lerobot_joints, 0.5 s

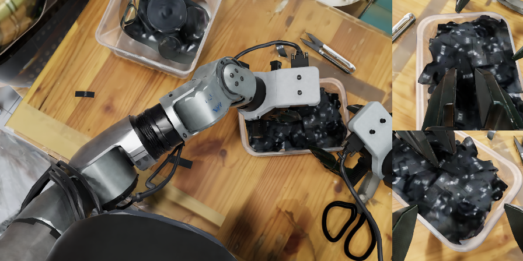R joints -30 -33 -4 15 -5 17 72, 315 -168 50, 39 65 -65, 86 -51 0, 82. L joints -66 6 -37 29 -4 44 -45, 327 -103 59, 16 -70 -70, -97 -23 1, 17. Camera 115 -4 723, 21 6 -98, 26 -97 0
{"right_j1.pos": -30.4, "right_j2.pos": -33.3, "right_j3.pos": -3.8, "right_j4.pos": 14.7, "right_j5.pos": -5.1, "right_j6.pos": 16.7, "right_j7.pos": 72.0, "right_grip.pos": 100, "left_j1.pos": -65.5, "left_j2.pos": 6.2, "left_j3.pos": -37.4, "left_j4.pos": 29.4, "left_j5.pos": -4.3, "left_j6.pos": 43.8, "left_j7.pos": -44.9, "left_grip.pos": 21}

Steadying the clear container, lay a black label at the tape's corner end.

{"right_j1.pos": -30.5, "right_j2.pos": -33.1, "right_j3.pos": -3.2, "right_j4.pos": 15.4, "right_j5.pos": -5.4, "right_j6.pos": 17.0, "right_j7.pos": 71.9, "right_grip.pos": 100, "left_j1.pos": -64.8, "left_j2.pos": 5.8, "left_j3.pos": -37.9, "left_j4.pos": 31.6, "left_j5.pos": -4.0, "left_j6.pos": 41.8, "left_j7.pos": -44.5, "left_grip.pos": 0}
